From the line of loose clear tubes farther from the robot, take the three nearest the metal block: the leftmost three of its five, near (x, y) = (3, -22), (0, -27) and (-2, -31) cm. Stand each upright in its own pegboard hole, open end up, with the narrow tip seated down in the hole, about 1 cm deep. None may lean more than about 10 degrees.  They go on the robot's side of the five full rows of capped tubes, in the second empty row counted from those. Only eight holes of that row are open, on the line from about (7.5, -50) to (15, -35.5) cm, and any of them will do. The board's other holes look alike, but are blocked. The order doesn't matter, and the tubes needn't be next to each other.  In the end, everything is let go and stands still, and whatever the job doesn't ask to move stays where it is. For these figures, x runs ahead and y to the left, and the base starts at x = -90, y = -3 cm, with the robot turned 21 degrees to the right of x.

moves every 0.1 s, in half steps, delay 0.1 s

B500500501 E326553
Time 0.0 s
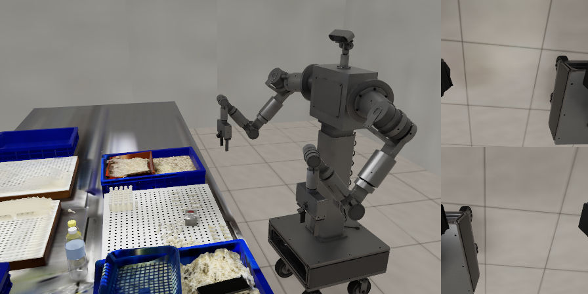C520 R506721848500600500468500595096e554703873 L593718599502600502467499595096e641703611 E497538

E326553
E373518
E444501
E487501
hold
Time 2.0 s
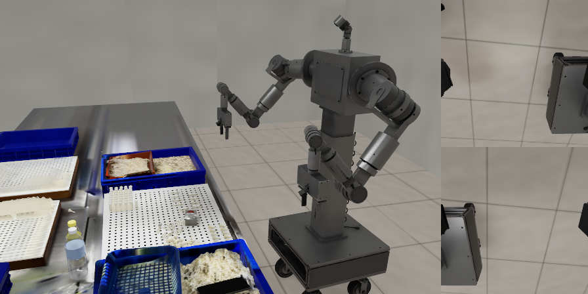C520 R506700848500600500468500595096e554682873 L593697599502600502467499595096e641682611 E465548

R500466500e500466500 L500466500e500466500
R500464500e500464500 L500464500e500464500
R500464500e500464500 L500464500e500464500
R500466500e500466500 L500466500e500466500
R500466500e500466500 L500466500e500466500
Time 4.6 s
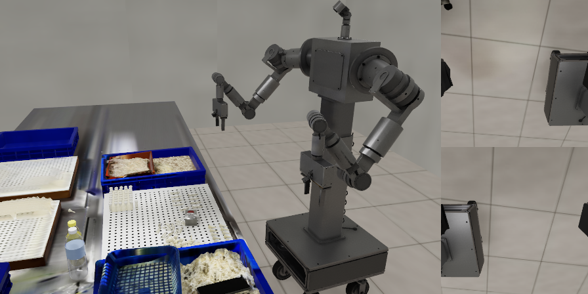C520 R498684839500600500465500594096e545666865 L594681593502600502464499593096e641666606 E465548

B519510516
B519511516
B519511516
B519511516
B519510516
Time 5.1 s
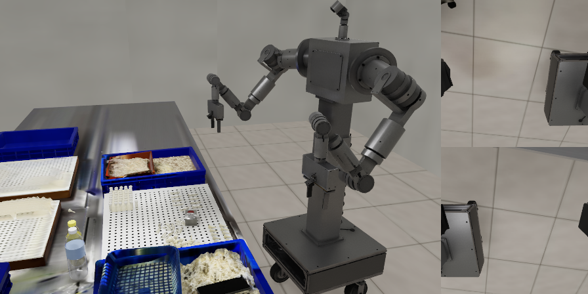C520 R491684829500600500462500592096e537666857 L595681586502600502461499592096e642666601 E465548

B519510516
B519510515
B519510515
B519510515
B519510516
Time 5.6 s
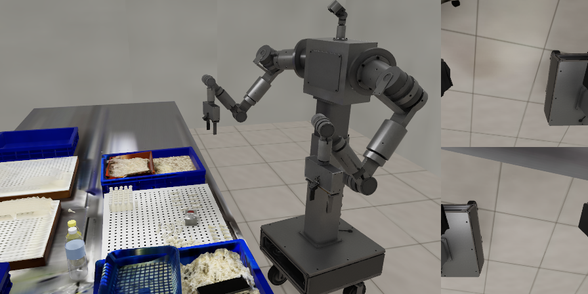C520 R485684819500600500459500591096e530666848 L597681580502600502458499591096e643666596 E465548

B519511516
B519511516
B519511516
B519510516
B519510516
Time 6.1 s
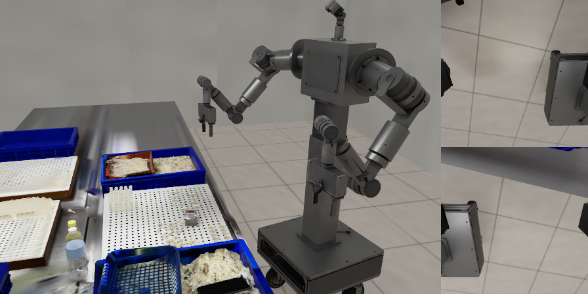C520 R479684808500600500456500590096e523666839 L599681573501600502455499589096e644666591 E465548

B519510515
B520510515
B520510515
B520510516
B519510516
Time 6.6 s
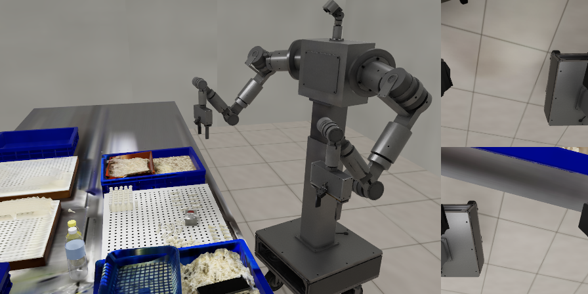C520 R473684798500600500453500588096e516666830 L600681566501600502452499588096e646666586 E465548

B519510516
B519511516
B519511516
B519511516
B519510516
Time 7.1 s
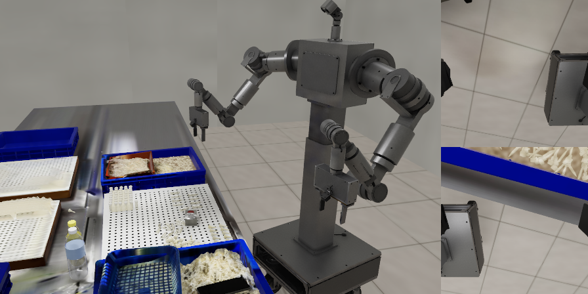C520 R468684787500600500450500586096e510666821 L603681560501600502449499586096e647666581 E465548

B519510516
B520510515
B520510515
B520510515
B520510516
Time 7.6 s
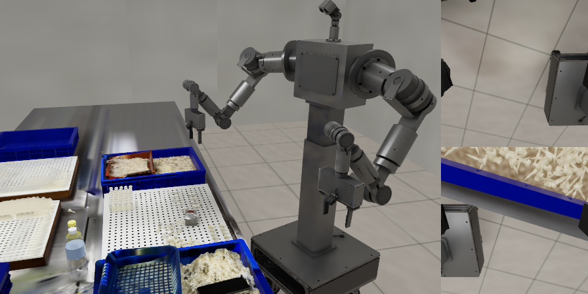C520 R463684776500600500447500585096e504666811 L605681554501600503447499585096e649666576 E465548

B519510516
B519510516
B519510516
B519510516
B519510516
